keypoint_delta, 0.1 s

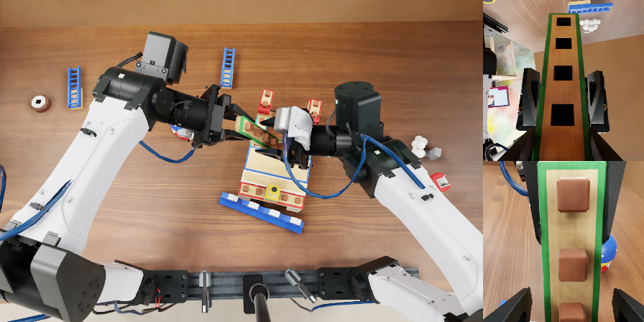R 45 551 223, -90 40 20, 16 -13 98, 56. L 14 509 223, 89 44 -9, 16 -12 98, 31. Camera 780, 0 95 30, 100 0 0

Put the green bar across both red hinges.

R500500500506495540494505460 L500500500495503469505496530
